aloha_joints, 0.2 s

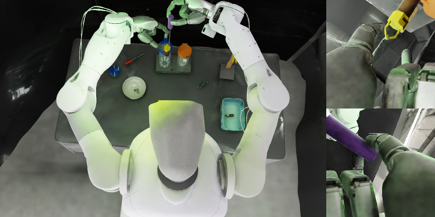R joints 99 -24 8 52 -37 35 16, 552 35 500, -43 86 -27, -90 -44 1, 16, tips -44 -82 196, -43 -106 196, -25 -78 96, -5 -81 91, 14 -87 81. L joints 91 -35 11 60 -83 35 24, 567 68 324, -24 -56 -79, 92 -40 0, 44, tips -50 70 198, -49 123 198, -26 76 99, -5 79 94, 13 84 83. Camera -35 50 1285, 29 0 -96, 4 -100 1
[1.582, -0.605, 0.185, 1.047, -1.450, 0.615, 0.426, 0.46, -0.050, 0.070, 0.198, -0.049, 0.123, 0.198, -0.026, 0.076, 0.099, -0.005, 0.079, 0.094, 0.013, 0.084, 0.083, 1.725, -0.412, 0.148, 0.912, -0.647, 0.615, 0.277, 0.17, -0.044, -0.082, 0.196, -0.043, -0.106, 0.196, -0.025, -0.078, 0.096, -0.005, -0.081, 0.091, 0.014, -0.087, 0.081]

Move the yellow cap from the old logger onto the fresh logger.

[1.568, -0.610, 0.188, 1.072, -1.442, 0.602, 0.398, 0.45, -0.050, 0.070, 0.198, -0.049, 0.123, 0.198, -0.026, 0.076, 0.099, -0.005, 0.079, 0.094, 0.013, 0.084, 0.083, 1.725, -0.411, 0.148, 0.911, -0.647, 0.617, 0.278, 0.00, -0.044, -0.082, 0.196, -0.043, -0.106, 0.196, -0.025, -0.078, 0.096, -0.005, -0.081, 0.091, 0.014, -0.087, 0.081]
